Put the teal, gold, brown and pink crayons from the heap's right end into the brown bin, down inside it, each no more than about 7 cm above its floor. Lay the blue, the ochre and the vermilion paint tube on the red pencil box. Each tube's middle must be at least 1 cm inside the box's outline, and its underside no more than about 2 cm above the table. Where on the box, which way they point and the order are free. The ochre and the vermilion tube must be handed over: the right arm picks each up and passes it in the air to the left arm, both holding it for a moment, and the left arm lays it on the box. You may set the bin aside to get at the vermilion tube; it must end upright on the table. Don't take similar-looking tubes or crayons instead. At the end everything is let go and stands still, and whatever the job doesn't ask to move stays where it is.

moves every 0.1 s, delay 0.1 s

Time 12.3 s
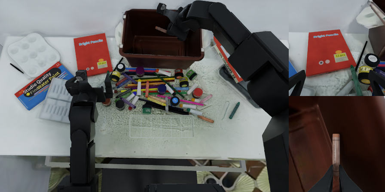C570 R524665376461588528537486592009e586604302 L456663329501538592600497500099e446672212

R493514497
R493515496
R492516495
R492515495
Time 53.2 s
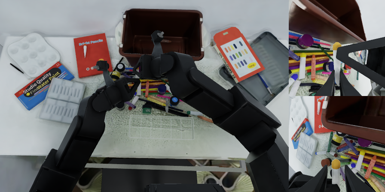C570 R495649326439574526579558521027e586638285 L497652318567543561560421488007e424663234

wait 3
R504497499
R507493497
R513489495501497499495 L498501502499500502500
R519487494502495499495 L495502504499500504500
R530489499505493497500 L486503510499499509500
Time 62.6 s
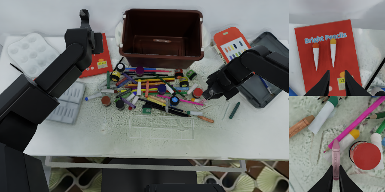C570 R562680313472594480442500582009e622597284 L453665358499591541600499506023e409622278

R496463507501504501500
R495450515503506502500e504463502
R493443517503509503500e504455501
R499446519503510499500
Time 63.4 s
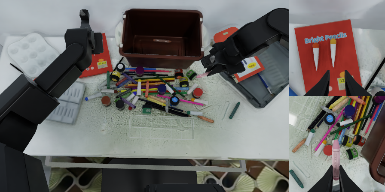C570 R552645325462592491465495594009e620575287 L453665358499591541600499506023e409622278

R484492530502513501500
R481498530501513501500
R481499531501512501500
R482499533502513502500
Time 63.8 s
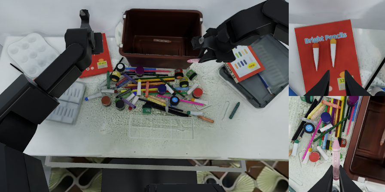C570 R544643334460592499480493598009e616572290 L453665358499591541600499506023e409622278

R482500533502514502500e484508512
R483502530501513502500
R479501530500513504500
R479502530500513503500
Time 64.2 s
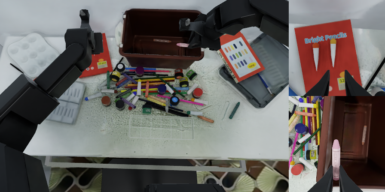C570 R537643347459591509498489599009e608573295 L453665358499591541600499506023e409622278

R479501531501513503500
R481502530501513503500
R482505529501513503500
R485511524500510503500
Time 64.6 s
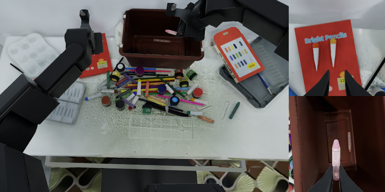C570 R528643359459589519516487598009e599576300 L453665358499591541600499506023e409622278

R487517520499508502500
R492526516499506502500e484523506
R495531513500503502500e486526505
R499536509
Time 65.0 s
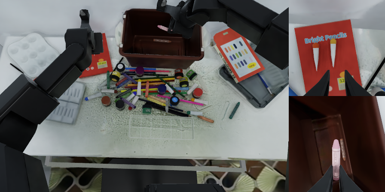C570 R522652366458588522524487596009e591582303 L453665358499591541600499506023e409622278

R501536507
R502522505
R503521503
R504522503
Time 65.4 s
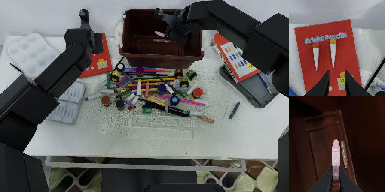C570 R521661368457587523525487596009e587589304 L453665358499591541600499506023e409622278

R504527501
R503522499
R504516500
R505513502
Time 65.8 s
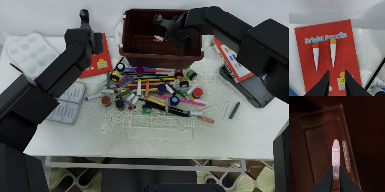C570 R520667368457587523525487596009e585592305 L453665358499591541600499506023e409622278

R505515500
R504516499
R503514499
R504510500
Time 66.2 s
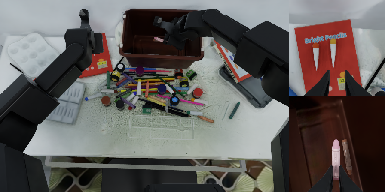C570 R521671368457587523525487596009e584593305 L453665358499591542600499506023e409622278

R504510500
R504512500
R504511499
R504509498499501499519
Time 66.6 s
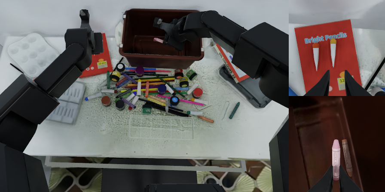C570 R521673369457587523525487596009e583595305 L453665358499591542600499506023e409622278

R504506499499501499519
R504505499499501499513
R503504500
R503504500
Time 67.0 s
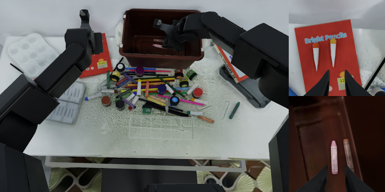C570 R521673368457587523525487596027e582595305 L453665358499591542600499506023e409622278

R503504500e502506499
R501503499e502506499
hold
R500496502
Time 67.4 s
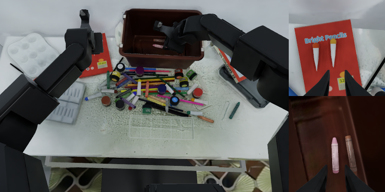C570 R522676368459588522526488596027e583597305 L453665358499591542600499506023e409622278

R500496502
R500497502
R500498501
R501499501
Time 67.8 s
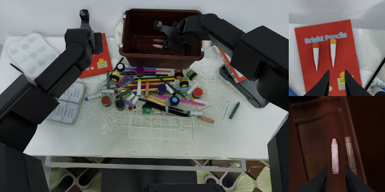C570 R521675368458588522526488596027e583597304 L453665358499591542600499506023e409622278

hold
hold
R501494501 L500500498500501501500
R501490500 L500500496499503501500
R500477498 L499500490498508502507
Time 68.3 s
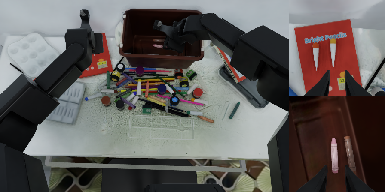C570 R522675368459588522526488596027e583596304 L454666358499591541600499505023e408622278

R500464498 L497500485497511502507
R501454500 L495499482497512502500
R502455499 L498501480496513501500
R501461494 L499502480497512501500e484486492
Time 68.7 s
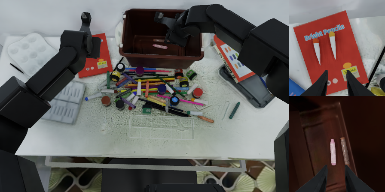C570 R522663368460589522527488596027e588591304 L452664353502592539599503489029e403619275

R502463489 L499502479496513502500e483484492
R505462485e526489491 L497500477496516504500
R505471487e522494492 L499496485498511501500
R505478482499499502500 L498499481497512501500
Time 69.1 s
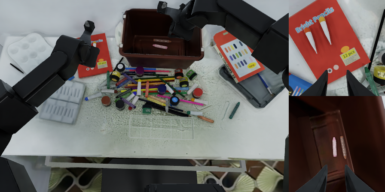C570 R524650365460589523527488596027e595586302 L452665345506594534595505470029e397614271

R508483475498500500500 L500501476495517502500
R512484468499500500500 L496500473495518503500
R515489466499500500500 L496499474495518503500e486480491
R514495462498499501500 L497498474495518503500e487480493
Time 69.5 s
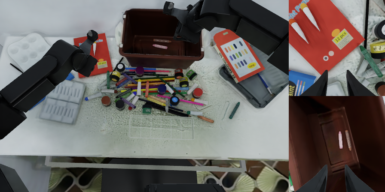C570 R529645357462590522530489595027e604584298 L451666336510596525585505448029e392610267

R511496461497499501500e529506482 L496498475496518503500
R513497460497500500500 L497500473495518502500
R512499460497500501500 L497501472495518503500
R513504458496499500500 L497499474495517502500
